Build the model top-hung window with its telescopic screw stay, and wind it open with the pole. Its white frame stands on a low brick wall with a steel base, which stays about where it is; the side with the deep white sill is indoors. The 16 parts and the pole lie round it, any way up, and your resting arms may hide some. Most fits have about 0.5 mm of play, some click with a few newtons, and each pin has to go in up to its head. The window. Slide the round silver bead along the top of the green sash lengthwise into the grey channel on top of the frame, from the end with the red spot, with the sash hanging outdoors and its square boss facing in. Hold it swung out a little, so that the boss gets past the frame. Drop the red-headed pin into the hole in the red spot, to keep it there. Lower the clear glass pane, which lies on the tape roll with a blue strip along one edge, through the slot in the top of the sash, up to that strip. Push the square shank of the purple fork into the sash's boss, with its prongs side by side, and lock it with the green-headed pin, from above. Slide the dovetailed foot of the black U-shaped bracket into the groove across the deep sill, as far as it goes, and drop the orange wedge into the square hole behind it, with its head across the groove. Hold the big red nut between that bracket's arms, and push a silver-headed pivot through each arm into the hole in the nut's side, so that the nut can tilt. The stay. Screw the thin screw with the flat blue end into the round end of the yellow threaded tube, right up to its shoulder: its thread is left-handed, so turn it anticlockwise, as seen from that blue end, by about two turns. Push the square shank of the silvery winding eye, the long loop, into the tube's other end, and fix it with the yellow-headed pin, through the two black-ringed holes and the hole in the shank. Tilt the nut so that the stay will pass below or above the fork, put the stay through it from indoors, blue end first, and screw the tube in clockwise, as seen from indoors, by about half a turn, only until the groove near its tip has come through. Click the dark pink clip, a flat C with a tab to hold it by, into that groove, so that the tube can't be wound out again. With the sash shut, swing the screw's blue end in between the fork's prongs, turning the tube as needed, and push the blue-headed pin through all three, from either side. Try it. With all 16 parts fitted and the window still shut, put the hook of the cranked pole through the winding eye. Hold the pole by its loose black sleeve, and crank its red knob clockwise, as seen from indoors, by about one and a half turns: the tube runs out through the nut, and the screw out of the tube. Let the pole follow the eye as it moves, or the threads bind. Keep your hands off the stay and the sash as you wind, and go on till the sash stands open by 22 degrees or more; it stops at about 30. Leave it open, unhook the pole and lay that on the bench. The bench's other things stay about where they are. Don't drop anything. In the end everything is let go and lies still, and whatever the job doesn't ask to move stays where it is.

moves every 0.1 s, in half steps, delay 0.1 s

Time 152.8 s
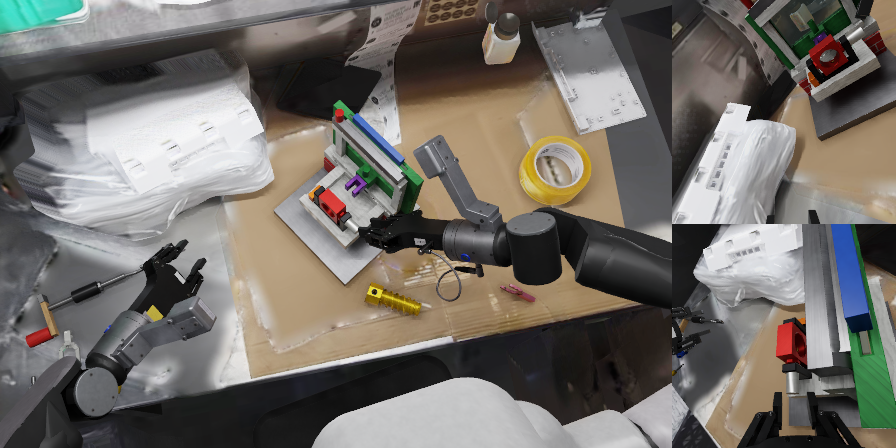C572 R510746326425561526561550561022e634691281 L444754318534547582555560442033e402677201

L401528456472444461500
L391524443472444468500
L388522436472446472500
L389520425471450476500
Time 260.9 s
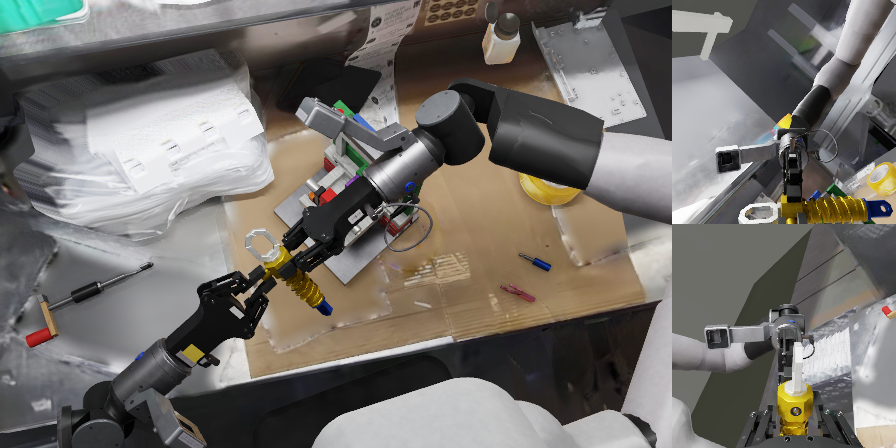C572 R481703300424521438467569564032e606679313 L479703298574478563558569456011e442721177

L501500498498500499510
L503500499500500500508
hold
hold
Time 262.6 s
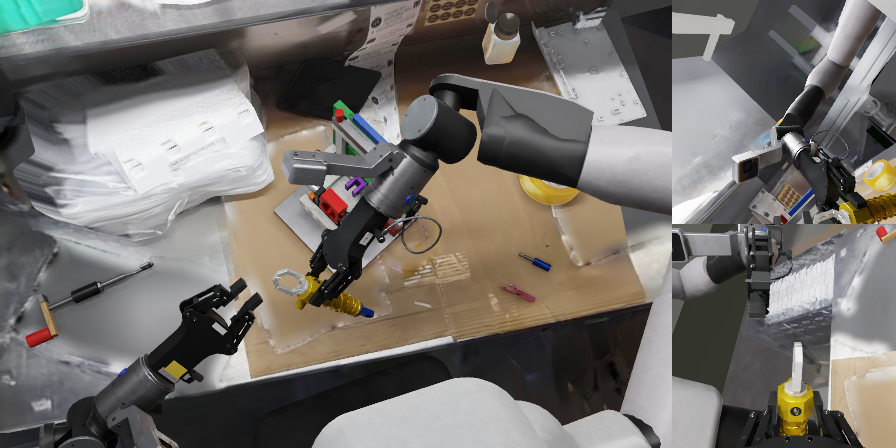C572 R492723294449555434470560574032e602674315 L474704293574478564558569456020e440717173

R513540466535462481490e445476520
R502524467529468485490
R498510478523480491490 L489514485499508513500
R499502485515488493490 L478526468498516527500
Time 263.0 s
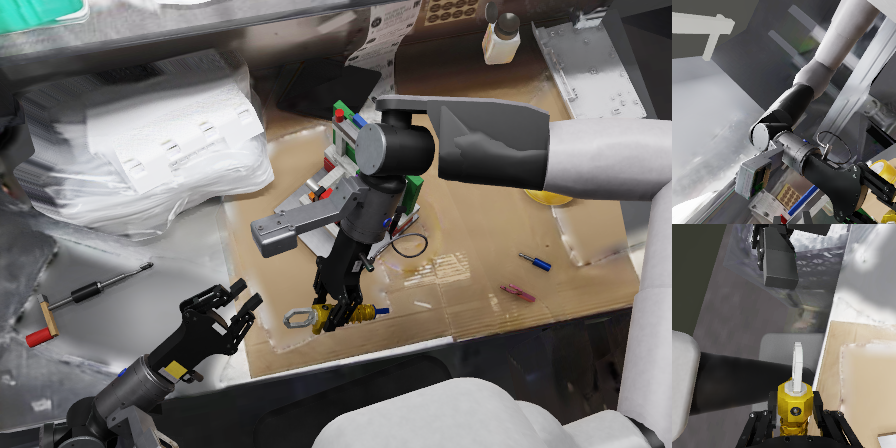C572 R495731288473575440458547578032e592669319 L474704292575479563556570455020e438716173

R500500496508494497490 L481544465496526544526
L493556467496534554526
L510558478499538559517
Re497482501 L525558486499538559500
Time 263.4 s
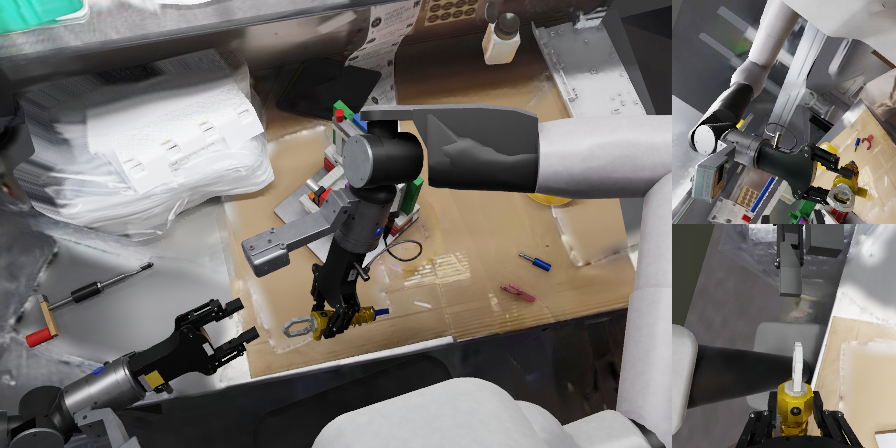C572 R495732287477579443456544579032e589667320 L472714285589507546522581446044e426708176

Re497478501 L538548495498532549500
L544538502500526539500
L537522504502516522500e469480537
L526508506502508511500e472472523
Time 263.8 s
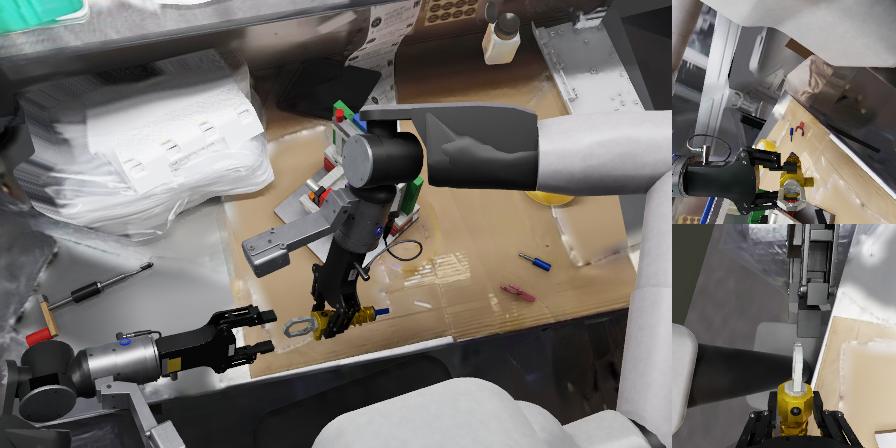C572 R495732287477579443456544578032e589665320 L480724284589536527485581444045e417705186

L509506499500504506500
hold
hold
hold
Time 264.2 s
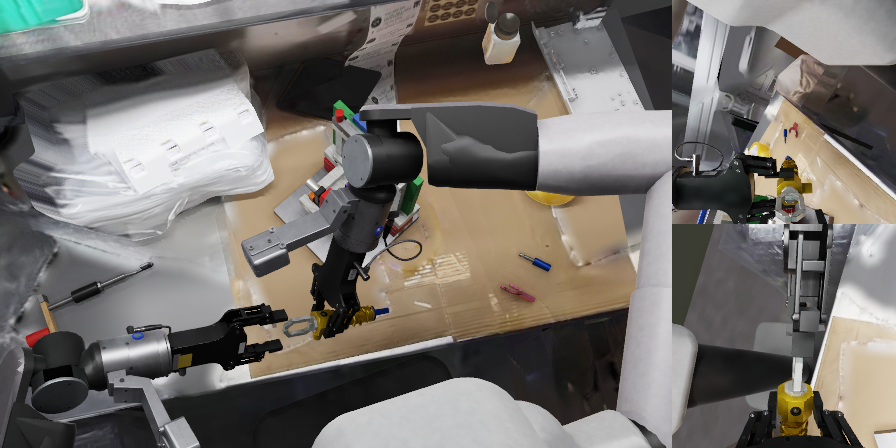C572 R495732287477579443456544579032e589665320 L482725284589539525480581444045e414702188

L505502504
L510504506
L521508508500502500500
L523508507e497502514
L519506505e494496510
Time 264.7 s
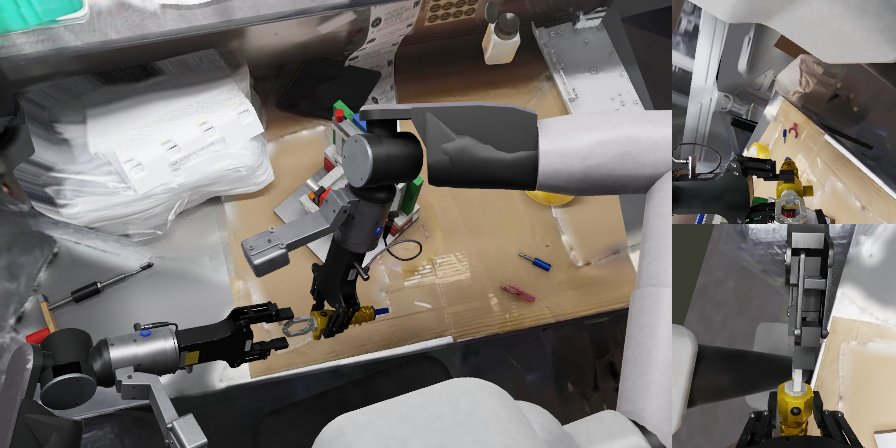C572 R495732287477579443456544579032e589664320 L484726285589539525480581444045e415703190

L516506504
L516506504
L516504504
L509502504
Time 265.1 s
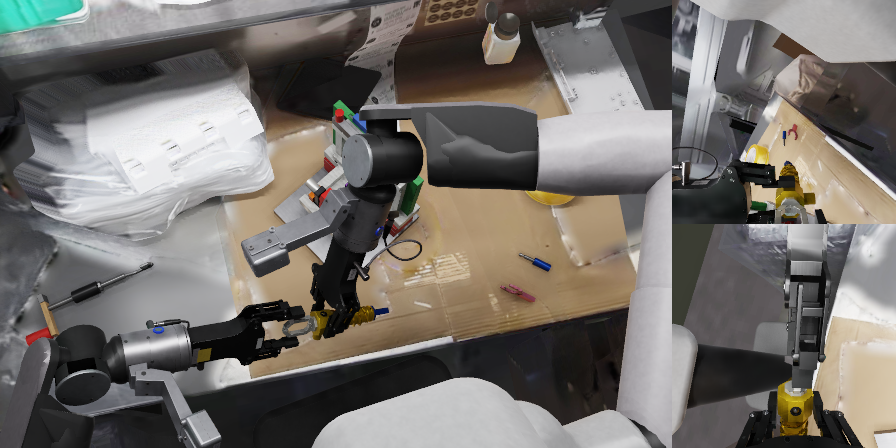C572 R495732287477579443456544579032e589664320 L487728286589540524479580444045e415704191

L509502504
L511504504
L512502502e499500504
L509500504e497496503
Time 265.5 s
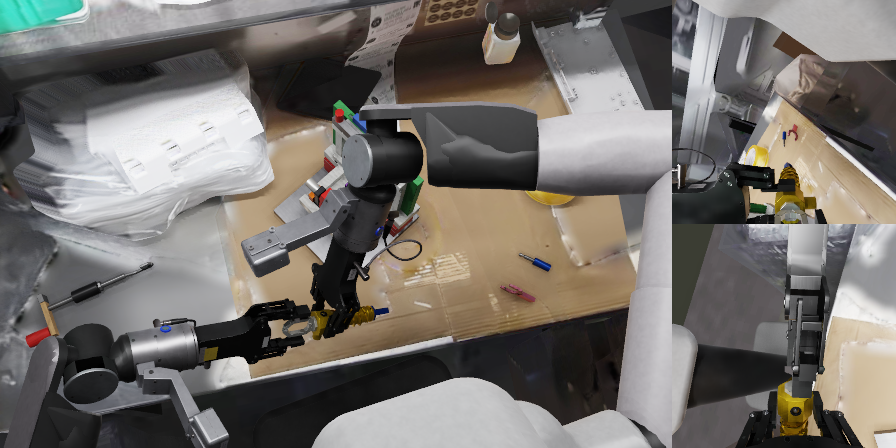C572 R495732287477579443456544579032e589664320 L489728286589539524480581444045e416705192

L504502501499500502460
L502502501499500502460
L500500500500500500467
L500500500500500500469
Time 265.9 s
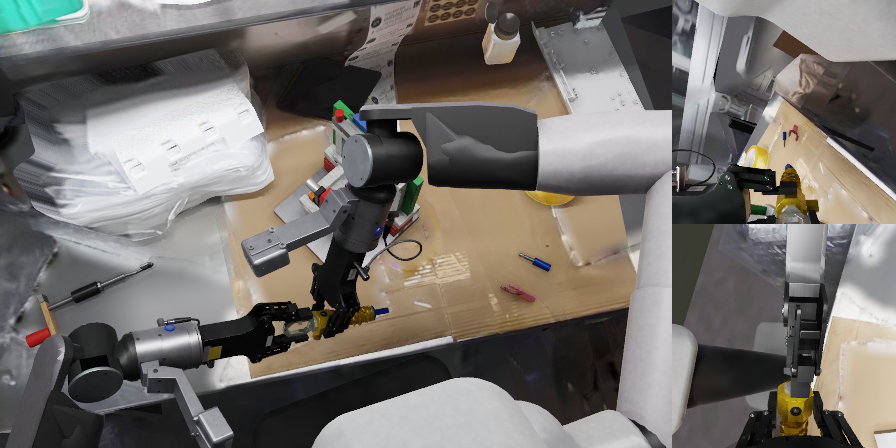C572 R495732287477579443456544579032e589664320 L490729287588540524479580444032e415705192

L500500500500500500469
L500500500500500500469
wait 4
R500500500500500500514
R500500500500500500513
R500500500500500500512
hold
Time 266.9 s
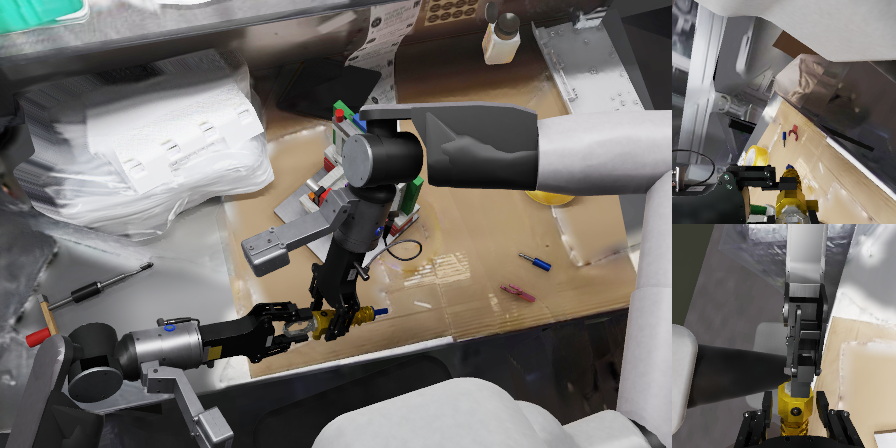C572 R495732287477579443456544579042e589664320 L490729287588540524479580444032e415705192

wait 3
R501496503
R502494505
R505486510
R507480515
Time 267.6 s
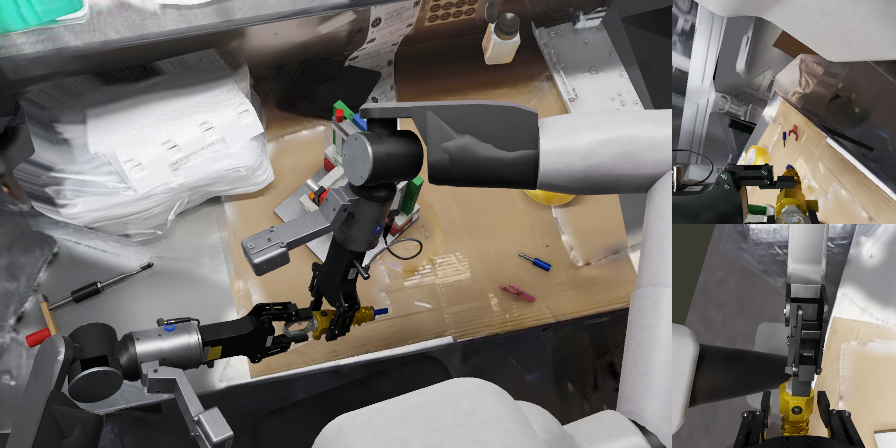C572 R495731287477579443456544578044e589664320 L490729287588540524479580444032e415705192

R509474523
R509470527
R507482520e505472498 L492502499492494499490
R503494510e501476498 L482506497484490496490
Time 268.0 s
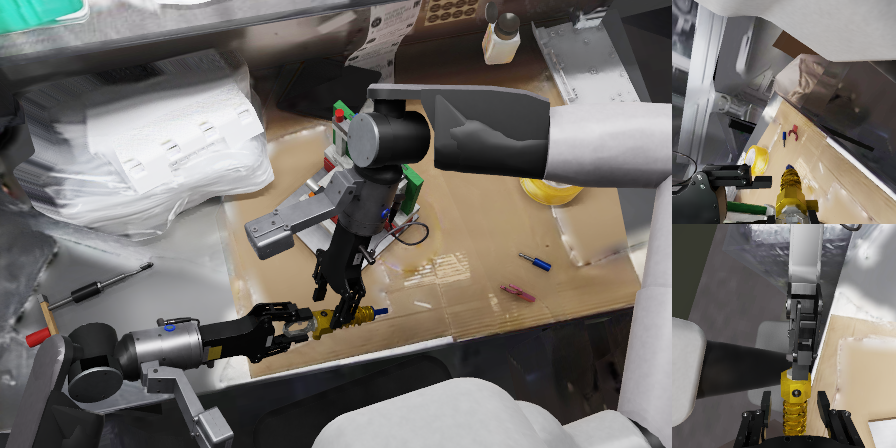C572 R496725291477578443456544578044e590661320 L490729287588540525480580443032e415704192

R503502503 L468514490467482492490
L457522488451474488490
L456526485440470483490
L460522487438468478490
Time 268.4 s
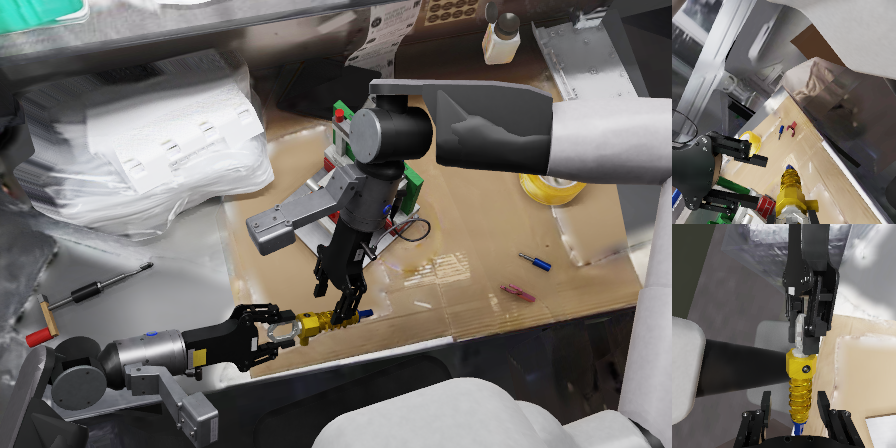C572 R496725292476579443456544579044e590658319 L484731285588539527496563422032e412698189

L470516501440464473490
L475512514441462469490
Re498484499 L481502538446458467490
Re498482499 L484498558450454468490
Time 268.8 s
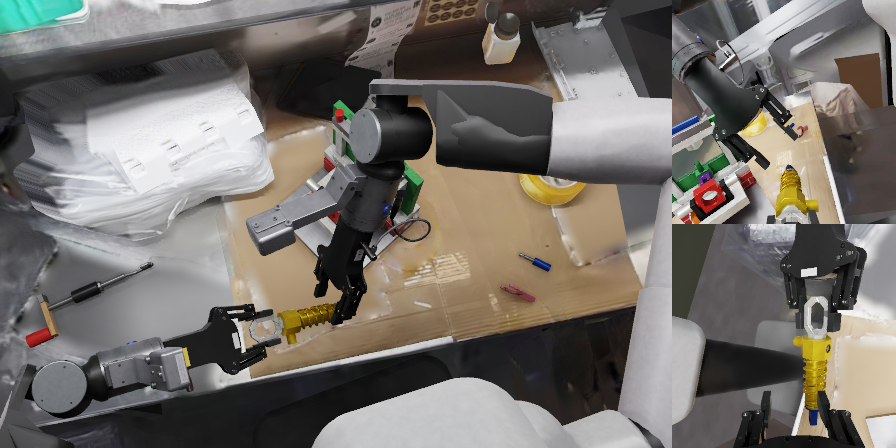C572 R496725291476579443456544578044e590658319 L478732288588533535529522407032e410692186

L486490576455450472490
L486486587456446475490
R522496493493506502500 L487480585457446484490
R544494487484512502500 L488478577459448491490
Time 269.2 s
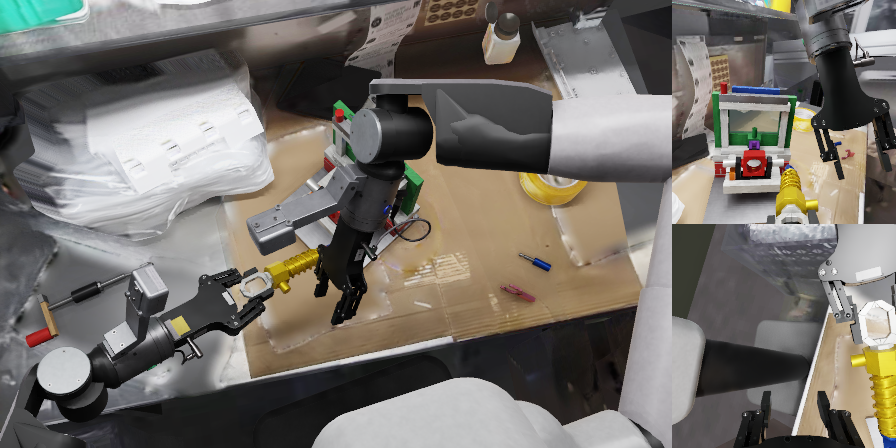C572 R497725291476578443456544578044e592657319 L473732304576533556564481425032e412696187

R528532500499522519494 L494476554463456496490
R499570513518526532494 L500480532464462499490
R496566539527532536500 L508482514465472495490
R501550571533540538500 L515480506468478488490
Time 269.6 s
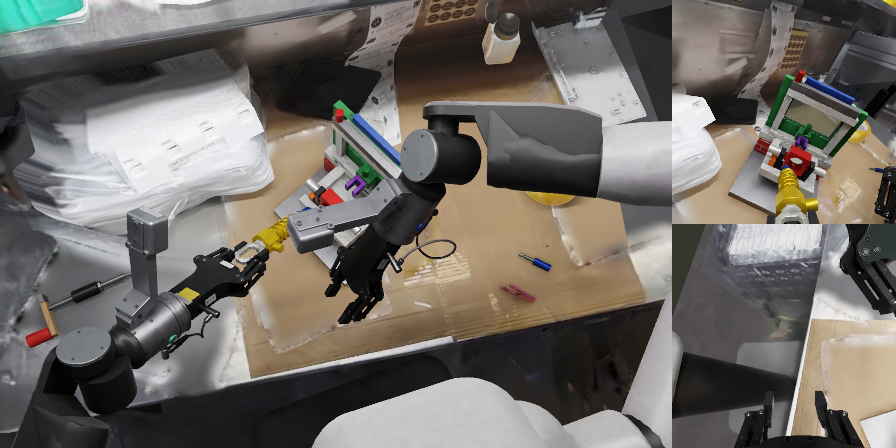C572 R499732294455576453463532587039e607663313 L471731313556551565582460459032e415704191

R514530593539544538500e602542430 L515486506473480481490
R529524597538544534500e594536422 L517488506480484475490
R526510583536544535500 L510494506485488477490e491492512
R520504570534542534500 L503500508489490483490e479476505
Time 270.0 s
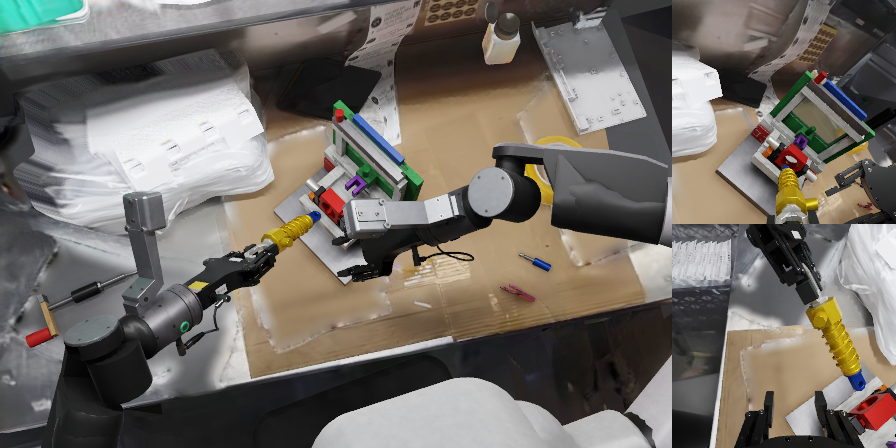C572 R500737314426567494488496599038e624671302 L475729313556555561579442479032e420712197

R504502540522540536500 L497504503494496493490
R490502520511538538500
R488510504498540538500
R491514501490546537500 Le485480501
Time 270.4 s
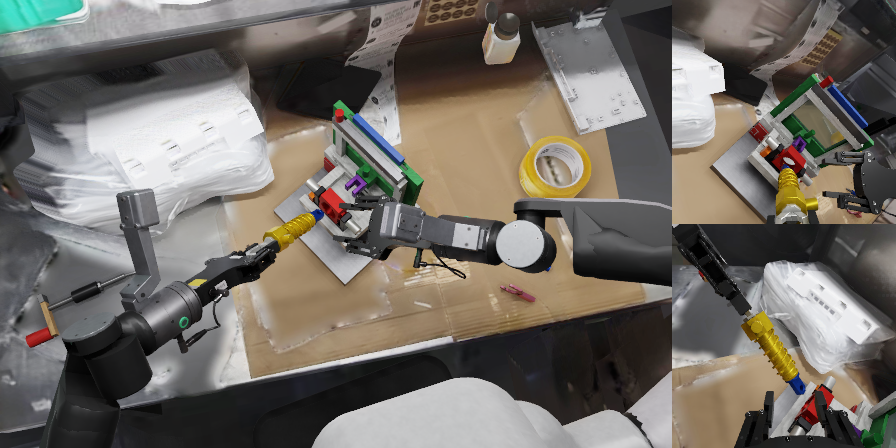C572 R500734325413541528522481596038e630675295 L475730313557555561576438484032e417709197

R505528498483550534500 Le483478500
R516536498480550531500
R526544495479544520500e481564495
R528544494480538514500e485558490
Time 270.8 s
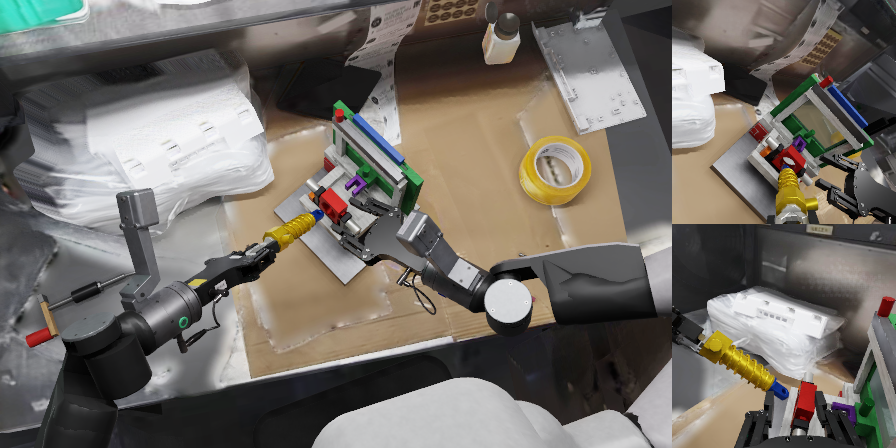C572 R502737328421525556558498582038e625685297 L475730313557555561576438484032e415707197

R523534496483526511500
R515524495489516506500 Le491488501
R509512499497508503500 Le491488501
R501506498
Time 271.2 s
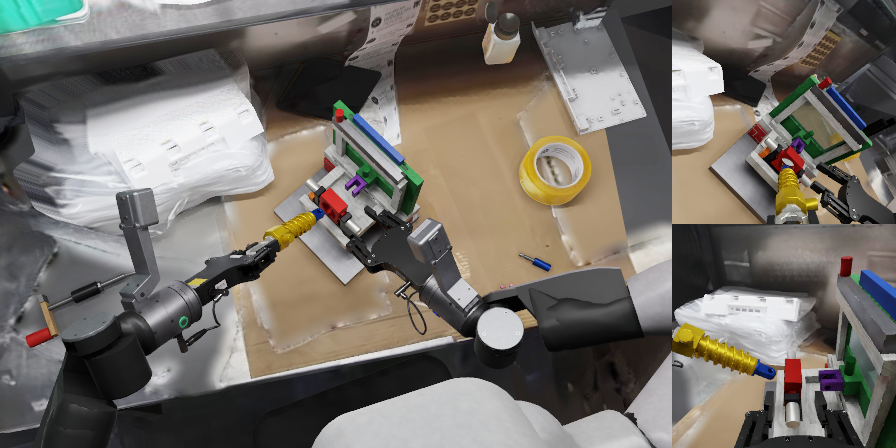C572 R506743328430525567571510570038e623692296 L475729314558554561576437484032e415706197

hold
hold
hold
R497502501
R497502503
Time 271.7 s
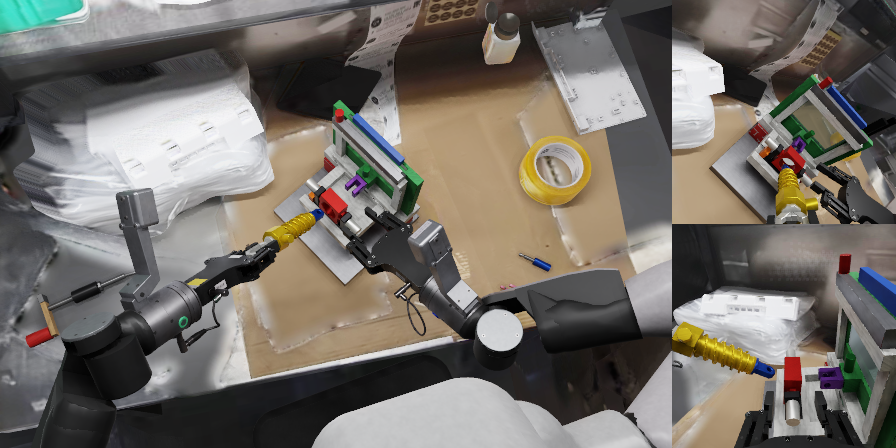C572 R506743328430525567571510570038e623693296 L475729313558554561576437484032e414705197

R493504506498500499500
R490504509
R486502514499500502500
R485504516
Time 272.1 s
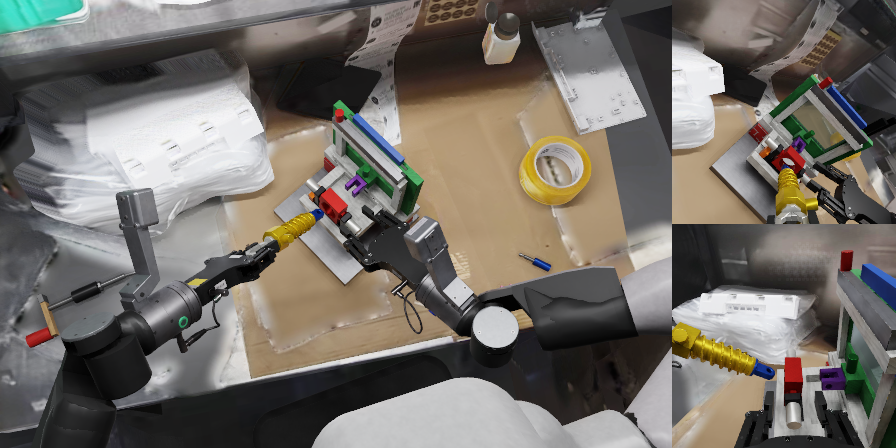C572 R504744329431526567571511569038e622693296 L475729313558554561576437484032e414705197

R486504514
R487502512
R487502512
R492500510
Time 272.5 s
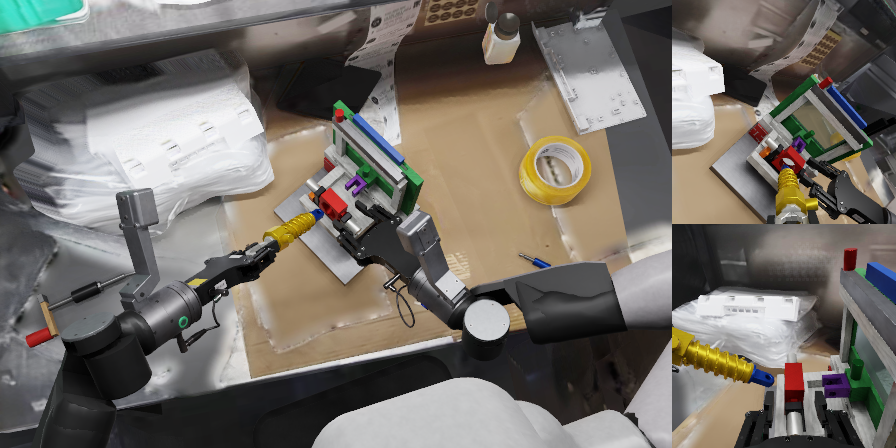C572 R502745331430526567571512569038e620695297 L475729313558554561576437484032e414705197

R493500508
R492502510
R493502508
R494500504
